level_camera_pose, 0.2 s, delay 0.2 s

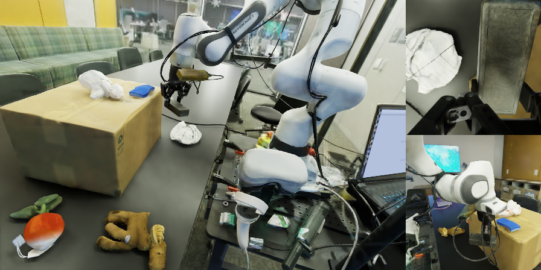R -83 322 819, -11 99 8, -77 -3 -64, 51. Camera 566, 8 49 87, 99 -15 0
R479581455489599508423497436051

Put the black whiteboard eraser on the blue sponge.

R473564458496599514404500473011
